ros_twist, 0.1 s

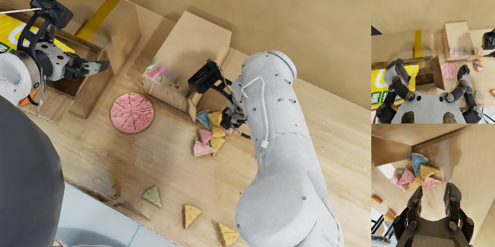R 543 -64 41, 4 18 -98, 97 -26 0, 55. L 465 253 215, 82 -10 -56, -12 -99 0, 120. Camera 154 -152 965, 33 18 -93, 48 -88 0

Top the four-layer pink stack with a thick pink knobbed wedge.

right_twist: {linear: {x: -0.004, y: -0.001, z: -0.023}, angular: {x: 0.00, y: 0.00, z: 0.00}}
right_gripper: {position: 0.056}
left_twist: {linear: {x: 0.000, y: 0.000, z: 0.000}, angular: {x: 0.00, y: 0.00, z: 0.00}}
left_gripper: {position: 0.120}
